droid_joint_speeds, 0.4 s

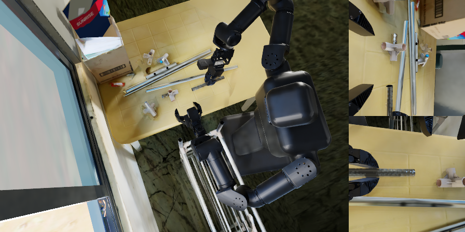R joints -60 -114 77 -142 -115 44 -16, 241 -325 45, 27 26 -93, 20 -96 -21, 21. L joints -58 22 -76 -103 55 36 -3, 405 -210 56, 18 -85 -49, -98 -22 2, 94. Camera 525 188 1382, -4 -25 -97, -98 17 0

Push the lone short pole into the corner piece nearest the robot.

[0.00, 0.00, 0.00, 0.00, 0.00, 0.00, 0.00, 1.00, 0.65, -0.26, 0.46, 0.45, -0.79, -0.48, -0.32, 0.00]
